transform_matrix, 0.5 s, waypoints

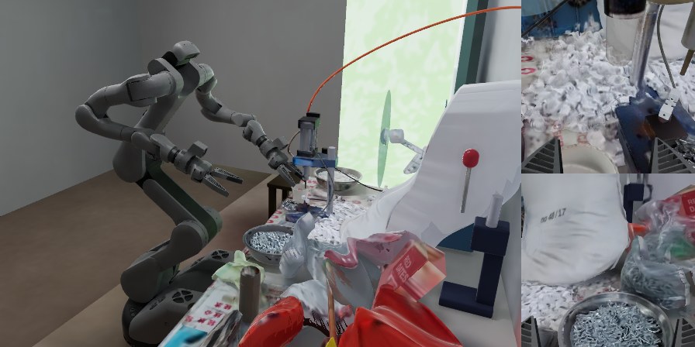R 338 -257 238, 93 0 -37, 0 -100 -1, 119. L 464 181 121, 78 -28 -57, -31 -95 3, 79. Camera 989 -1727 877, -33 88 -34, 94 35 0
right matrix: 0.374 0.001 0.927 0.338 -0.004 -1.000 0.003 -0.257 0.927 -0.005 -0.374 0.238; gripper: 0.119
left matrix: 0.547 -0.314 0.776 0.464 -0.151 -0.949 -0.277 0.181 0.823 0.034 -0.567 0.121; gripper: 0.079

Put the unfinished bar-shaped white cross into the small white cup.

left matrix: 0.321 -0.687 0.652 0.478 -0.272 -0.727 -0.631 0.135 0.907 0.025 -0.420 0.115; gripper: 0.043
